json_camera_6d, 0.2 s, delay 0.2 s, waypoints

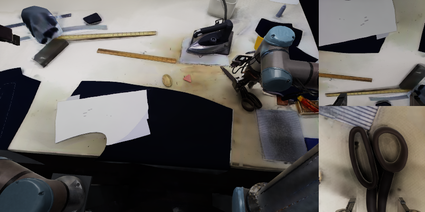R 388 -85 815, 6 41 91, -97 26 -5, 60. L -403 -168 451, 9 -7 99, -99 -6 8, 88. Camera 745, -6 -42 -91
{"right": {"position": [0.388, -0.085, 0.815], "rotation": [0.255, 0.874, -0.413, -0.965, 0.256, -0.053], "gripper": 0.060}, "left": {"position": [-0.403, -0.168, 0.451], "rotation": [-0.053, 0.996, 0.071, -0.995, -0.059, 0.084], "gripper": 0.088}}

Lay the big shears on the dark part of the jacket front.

{"right": {"position": [0.389, -0.083, 0.816], "rotation": [0.252, 0.875, -0.414, -0.966, 0.254, -0.052], "gripper": 0.060}, "left": {"position": [-0.403, -0.168, 0.451], "rotation": [-0.053, 0.996, 0.071, -0.995, -0.059, 0.084], "gripper": 0.088}}
